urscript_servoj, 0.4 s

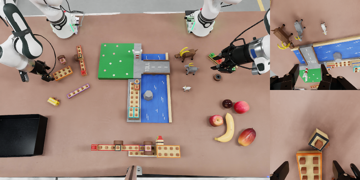R joints -20 5 11 -150 21 145 35, 384 -552 50, -13 22 -97, -87 -48 1, 89. L joints -27 -7 25 -118 -24 99 -69, 468 417 333, -20 -43 -88, 95 -30 -8, 49. Camera 855 34 1047, -33 -1 -94, 0 100 -2
servoj([-0.3507, 0.0925, 0.1924, -2.6200, 0.3675, 2.5360, 0.6039]) # right
rq_move(1) # right
servoj([-0.4658, -0.1174, 0.4370, -2.0541, -0.4130, 1.7306, -1.2022]) # left
rq_move(116) # left

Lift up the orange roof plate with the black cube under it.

servoj([-0.3440, 0.1802, 0.2147, -2.6162, 0.4010, 2.6172, 0.5808]) # right
rq_move(118) # left
